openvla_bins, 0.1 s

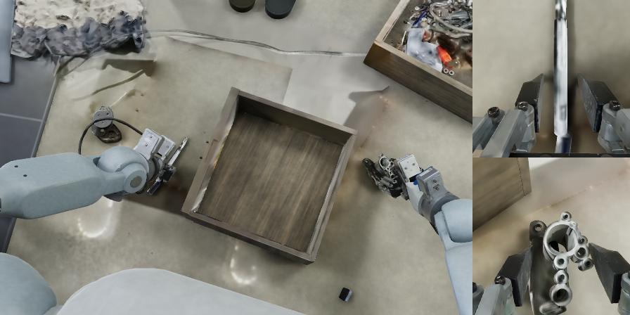R 375 22 1173, -24 -36 90, 87 -49 3, 54. L -179 21 1213, 16 -1 99, 85 50 -13, 32. Camera 1182, 0 -28 -96

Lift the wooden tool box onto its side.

128 128 128 128 128 128 165 129 129 128 128 130 128 95
